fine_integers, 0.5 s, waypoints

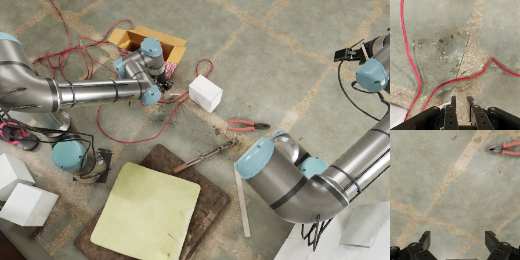R 372 -540 406, 46 1 -89, 3 100 2, 88. L 394 178 83, 0 0 -100, 29 96 0, 20. Camera -221 -20 1099, 38 2 -93, 7 -100 1
37214,-53986,40575,443,26597,212,8760,39374,17843,8297,4665,31021,-48,2027

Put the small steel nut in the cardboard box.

37214,-53985,40575,443,26597,212,8760,39249,17659,1015,4684,31042,-57,1959
